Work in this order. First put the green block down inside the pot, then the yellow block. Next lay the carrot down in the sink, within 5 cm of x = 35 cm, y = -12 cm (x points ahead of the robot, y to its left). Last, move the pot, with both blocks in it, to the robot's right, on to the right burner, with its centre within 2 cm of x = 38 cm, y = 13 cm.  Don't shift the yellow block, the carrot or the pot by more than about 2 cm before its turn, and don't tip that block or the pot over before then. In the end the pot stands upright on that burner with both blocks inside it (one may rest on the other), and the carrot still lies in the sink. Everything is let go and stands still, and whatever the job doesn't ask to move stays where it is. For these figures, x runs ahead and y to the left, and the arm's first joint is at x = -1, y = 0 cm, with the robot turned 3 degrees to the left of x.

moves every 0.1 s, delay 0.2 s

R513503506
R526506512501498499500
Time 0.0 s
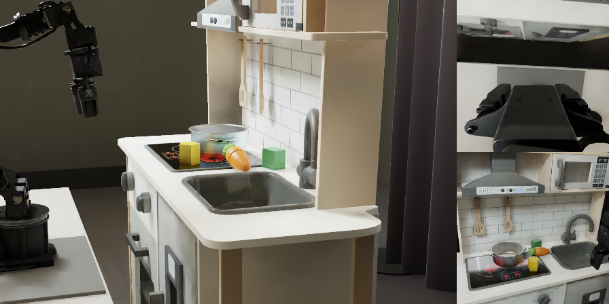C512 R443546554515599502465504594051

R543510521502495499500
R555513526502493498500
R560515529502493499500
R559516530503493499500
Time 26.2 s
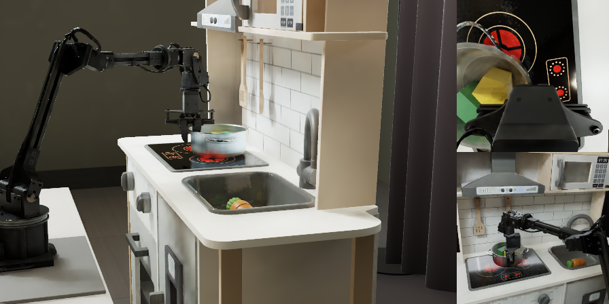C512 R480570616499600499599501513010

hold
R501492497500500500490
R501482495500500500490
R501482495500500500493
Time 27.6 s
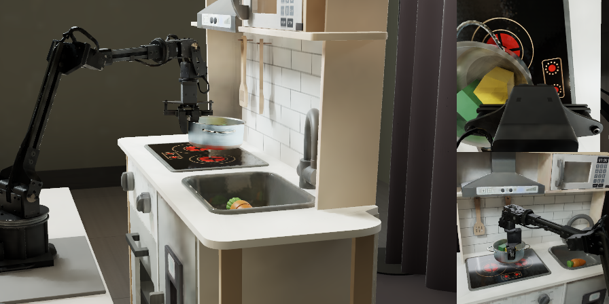C512 R479564615499600499599501514008

hold
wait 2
R500500489
R500501479
R500506472
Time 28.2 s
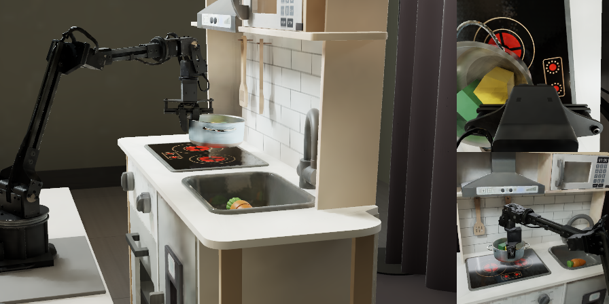C512 R479563614500600499599501515008

R502512472
R500514482
R500513491
R500511497
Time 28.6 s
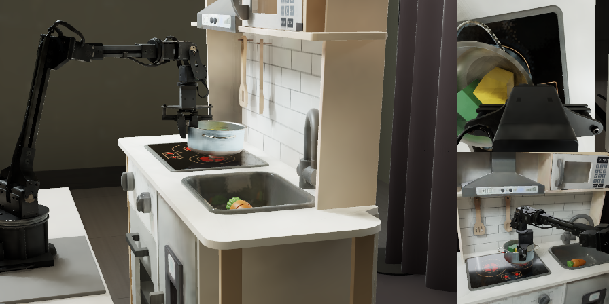C512 R479568604499600499599501514008

R500509499
R501506500
R500504500
R500504499
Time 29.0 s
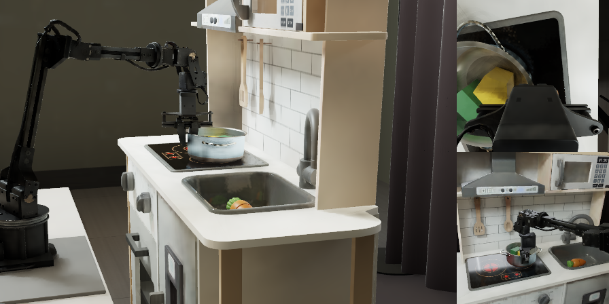C512 R479569604500600500599500514008

R500504499
R500505500
R500505500
R499504500
R499503500
R499503499
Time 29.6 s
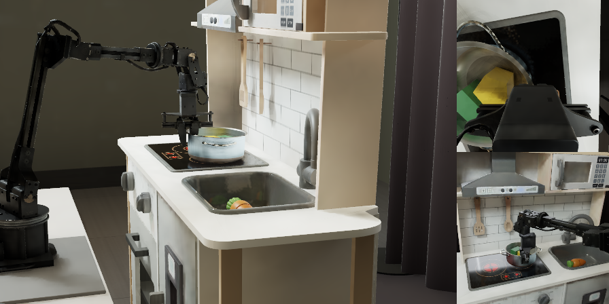C512 R480569604500600500599499514008

R499503500
hold
hold
R500500499499500501521
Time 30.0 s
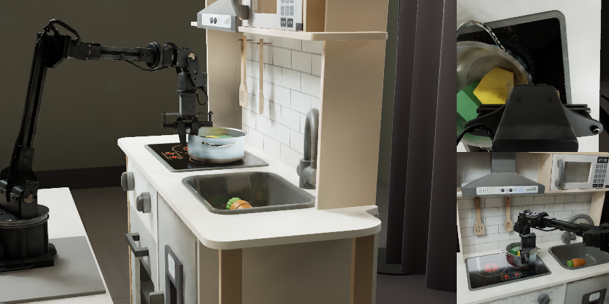C512 R480569604501600500599499514008

R500500499499500501521
R500500501500500500515
hold
hold
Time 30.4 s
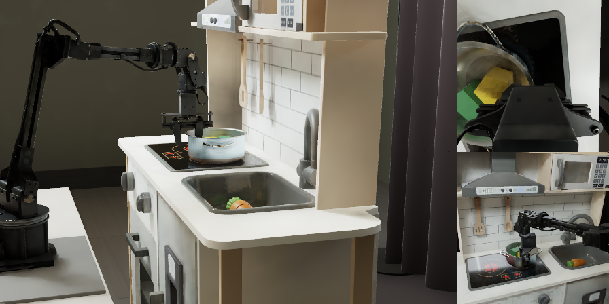C512 R480569604501600500599499514027

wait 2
R500487500
R500476500
R498472493
R495474485
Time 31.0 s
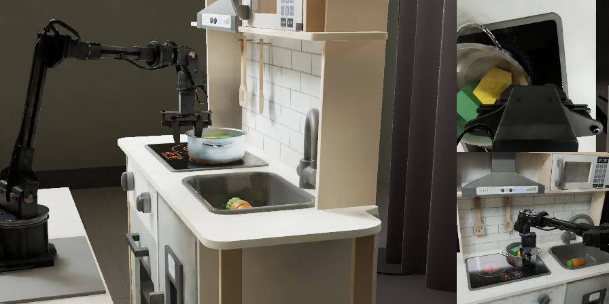C512 R479566603499600499599501514027

R489476465502500499524
R485478449502501499524
R484480446501502498513
R485482451501502498500
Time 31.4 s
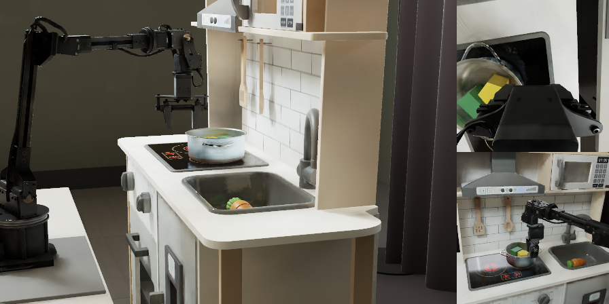C512 R475557589499600499599501515050

R488487464
R492491474
R495496487
R497498495
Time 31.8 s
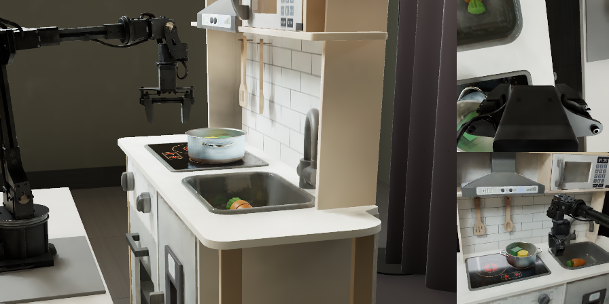C512 R472553577500600500599500514051

R498499498
R498499499
R498499499
hold
hold
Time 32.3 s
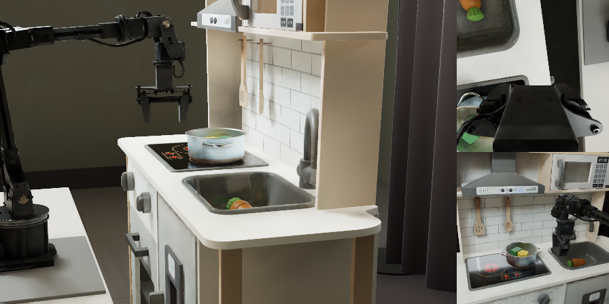C512 R471553576500600500599499513051

hold
hold
hold
hold
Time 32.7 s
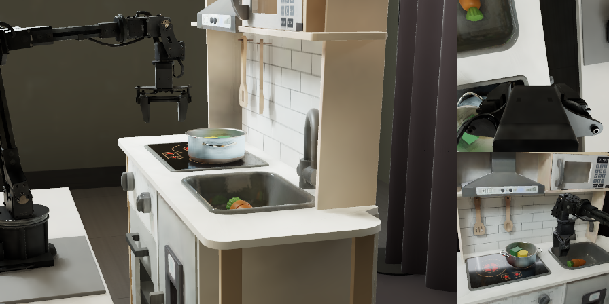C512 R471553576500600500599500513051

hold
hold
hold
hold
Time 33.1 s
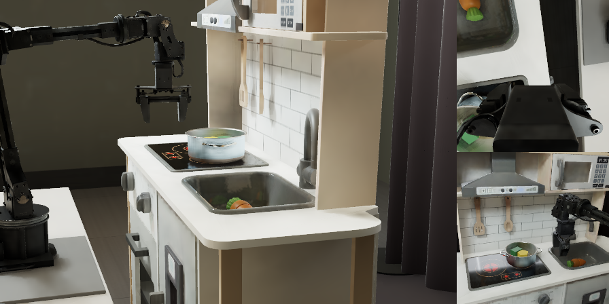C512 R471553576500600500599500513051

hold
hold
hold
hold
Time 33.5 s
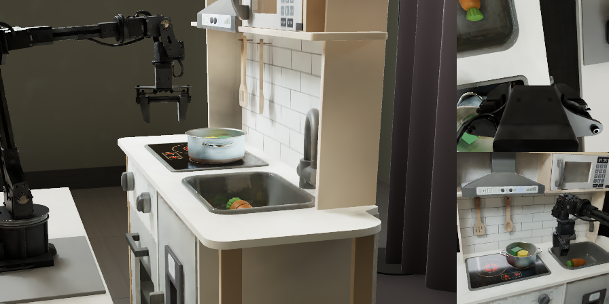C512 R471553576500600500599500513051

done
